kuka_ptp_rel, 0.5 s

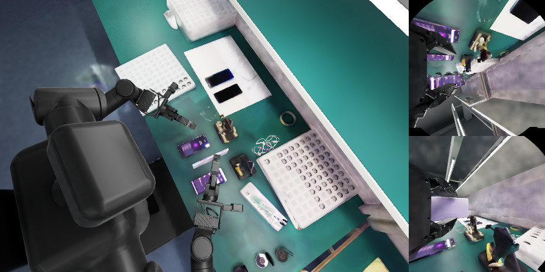R joints 179 -118 -121 -128 -120 -13 21, 319 -13 187, 60 80 0, -1 0 -100, 70. L joints 31 18 27 -124 94 68 -7, 304 146 172, 57 -79 -23, -8 -33 94, 89. Camera 204 -114 926, 15 27 -95, 89 -46 1

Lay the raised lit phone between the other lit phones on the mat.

R: GRIP(55.0)
L: PTP_REL {A1 4.08, A2 -5.74, A3 -17.09, A4 0.00, A5 -0.61, A6 -9.19, A7 -3.41}
L: GRIP(89.1)
